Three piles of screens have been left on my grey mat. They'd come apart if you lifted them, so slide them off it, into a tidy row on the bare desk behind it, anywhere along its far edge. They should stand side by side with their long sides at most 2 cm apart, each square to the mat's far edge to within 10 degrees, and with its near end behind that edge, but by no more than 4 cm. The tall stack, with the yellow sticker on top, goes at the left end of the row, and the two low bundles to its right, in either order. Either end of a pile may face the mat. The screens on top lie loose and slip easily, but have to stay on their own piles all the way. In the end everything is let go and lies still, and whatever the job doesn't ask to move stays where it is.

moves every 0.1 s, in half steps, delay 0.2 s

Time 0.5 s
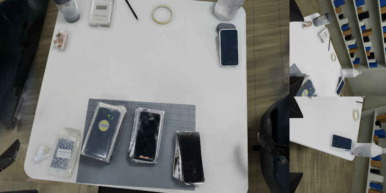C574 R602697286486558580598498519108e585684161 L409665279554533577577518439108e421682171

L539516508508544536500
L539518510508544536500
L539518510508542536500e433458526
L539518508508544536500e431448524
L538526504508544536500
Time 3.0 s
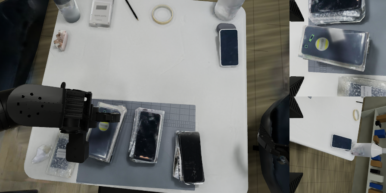C574 R602697286486558580598498519108e585684161 L463699290510597523401507514108e391599245

L508506500502506504500
L504502496
hold
hold
L504512500
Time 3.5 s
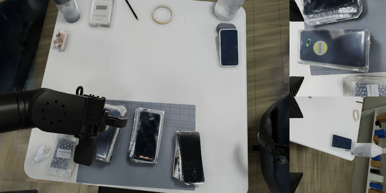C574 R602697286486558580598498519108e585684161 L466701289506597525403500523108e398596252

L506522500
L504538498
L502550498
L500544494
L498532494
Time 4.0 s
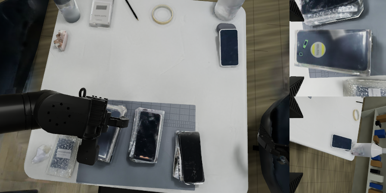C574 R602697286486558580598498519108e585684161 L467706290506596526403500523108e399598254

L498532498
L498538498
L498540496
L498538496
L498538496
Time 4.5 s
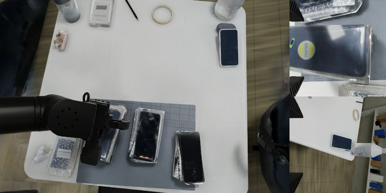C574 R602697286486558580598498519108e585684161 L467715290506596526403500523108e401602258

L498540498
L498534496
L498528496
L498520498500500500493
L498514498500500502493
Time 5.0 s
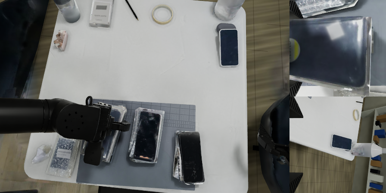C574 R602697286486558580598498519108e585684161 L467724289506597525403500523108e403606261

L498508498498500500486
L498504498500500500486
L498502500500498500486
L498502498500500500486
L498502498500500500486
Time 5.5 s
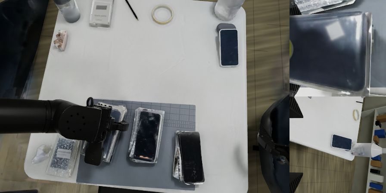C574 R602697286486558580598498519108e585684161 L467726289506596526403500523096e403607261

L498504498500500500486
L498504498498500500493
L498504498498500500493
L498502498500500500493
hold
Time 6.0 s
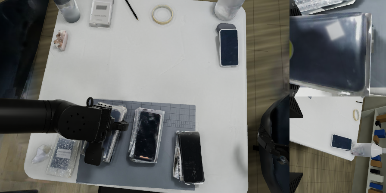C574 R602697286486558580598498519108e585684161 L467726289506597525403500523094e403608261

hold
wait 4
L498502504
L499502510
L499502524500498502490
L500500538500496502490
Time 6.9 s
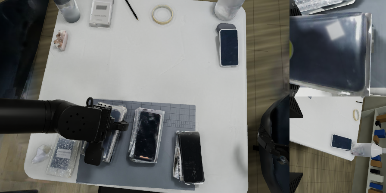C574 R602697286486558580598498519108e585684161 L467726289507597525403501523094e404607262

L501500554502496500490
L502498562502496500490
L502498570502494500490
L502498574502494500490
L502496576502494500490
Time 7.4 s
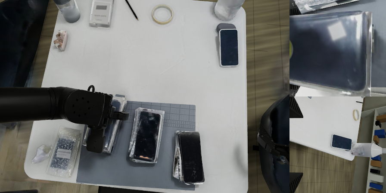C574 R602697286486558580598498519108e585684161 L467726299505597525402500520094e408607265

L504496576
L506496576502496498490
L506496574502494498490
L504496574502494500490
L506498574502494500490
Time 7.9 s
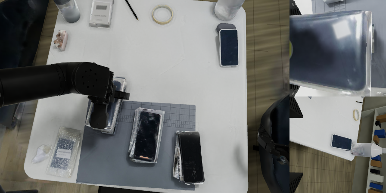C574 R602697286486558580598498519108e585684161 L467727317504597525401500516094e416607270

L506498574502494498490
L504498574
L504498574502494500490
L504498574502494500490
L506500570502494500490
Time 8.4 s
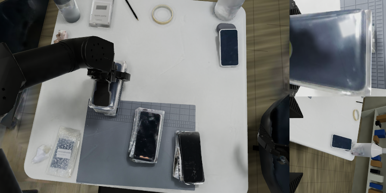C574 R602697286486558580598498519108e585684161 L467727334503597525401500511094e427611275

L504500566502494500490
L505500554
L503498546502496498490
L502498532
L501498522
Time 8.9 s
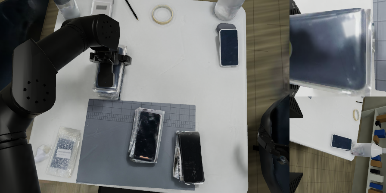C574 R602697286486558580598498519108e585684161 L468727349502597525400500508093e439617279

L503498510
L502498506
L504498504
L504498502
L504498502
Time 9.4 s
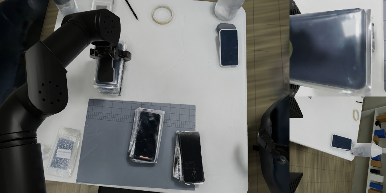C574 R602697286486558580598498519108e585684161 L467727352502597526400500507093e443620279

L504498502
L504498502
L504498502
L504498502
L504498502
L504498502
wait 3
L502498500500500500516
L502498500500500500516
L500498500500500500513
L498496500500500500506
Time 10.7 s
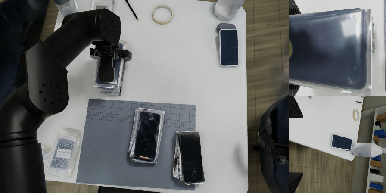C574 R602697286486558580598498519108e585684161 L468727352502597526400500507098e444621279

hold
hold
hold
hold
hold
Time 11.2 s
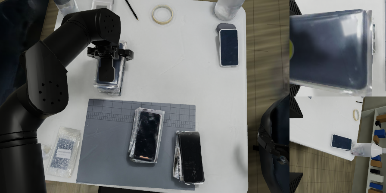C574 R602697286486558580598498519108e585684161 L468727353502597526400500507108e443620279

hold
L500490500
L500480500
L500458502
L500442502
L502424504
L502414502
L504430504501486490500
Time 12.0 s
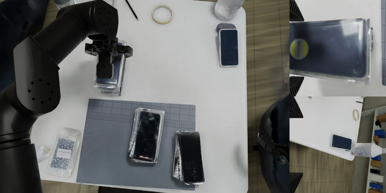C574 R602697286486558580598498519108e585684161 L467718352502597525400500507108e441615279

L508452506501472482500
L508464498497462476500
L514460493496456470500
L511462485496454470500e418492473
L515468475494456470500e418494467
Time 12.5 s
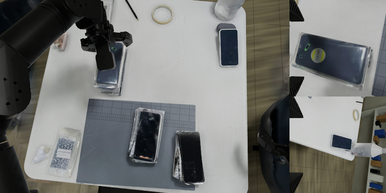C574 R602697286486558580598498519108e585684161 L470703352510596526402515484108e431607276

L524476465492456470500
L520480461490456473500
L519486451491458474500
L517492449491458476500
L523496441489458475500
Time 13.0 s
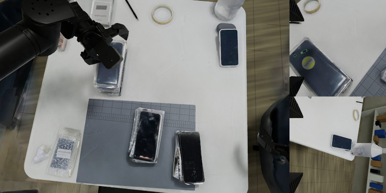C574 R602697286486558580598498519108e585684161 L473696345524593527426536443108e412606267

L521500439489458475500
L522506435487458477500
L522510431485458479500
L522512427487458481500
L522514425487458481500
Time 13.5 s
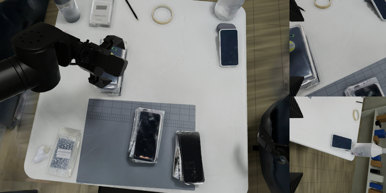C574 R602697286486558580598498519108e585684161 L477696330533590529465540415108e399607258

L524520423485460483500
L522524423483460485500
L522526425485460485500
L520526429485462487500e487534491
L520528429485462489500
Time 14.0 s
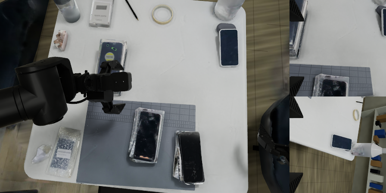C574 R602697286486558580598498519108e585684161 L482701312536588531508530405108e393612252

L522526433485462489500
L520530433485464489500
L518530437485462491500
L520532435484458493500
L524532437484458493500
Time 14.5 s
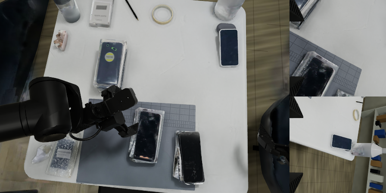C574 R602697286486558580598498519108e585684161 L487707295534588533546516412108e391619251

L524534435484456493500
L522534437484454495500
L525530442484454497500
L527526450484454499500
L528520462486454501500
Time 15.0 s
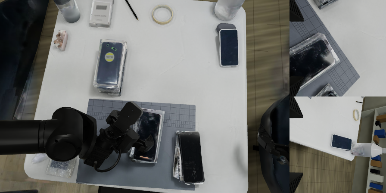C574 R602697286486558580598498519108e585684161 L493713282525590536579502439108e394627254

L529514474488454503500
L527508486492462502500
L524504495494470502500
L514502501496478502500e542504530
L510500503498486500500e533490524
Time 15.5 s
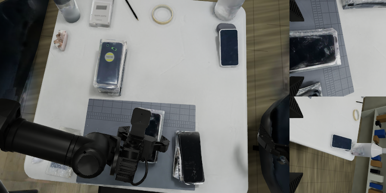C574 R602697286486558580598498519108e585684161 L500716277509593534597499476108e406637263

L500500502500494502500
hold
hold
hold
hold
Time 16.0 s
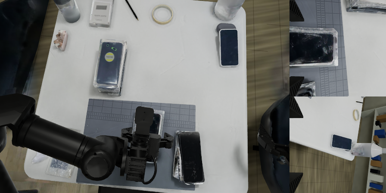C574 R602697286486558580598498519108e585684161 L501715277506594534599500485108e412637267

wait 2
L502508500
L502514500
L500526500
L500534498e515494509
L500532496e517490513
L496524500
L498526502
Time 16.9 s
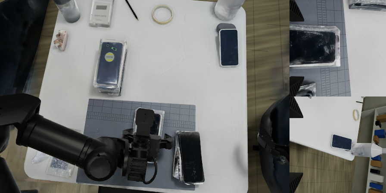C574 R602697286486558580598498519108e585684161 L502720277506594534599500485108e414638268

L498530500
L496530498e510498507
L496524498e512492507
L494514502500500502495
L496510502500500500495
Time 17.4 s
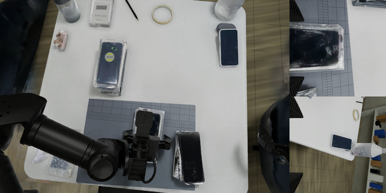C574 R602697286486558580598498519108e585684161 L501726277506594534599500485108e416638269

L500506502500500500495
L500504500500500500491
L500504500500500500495
L500504500500500500495e506492506
L500504500500500500495e506490506
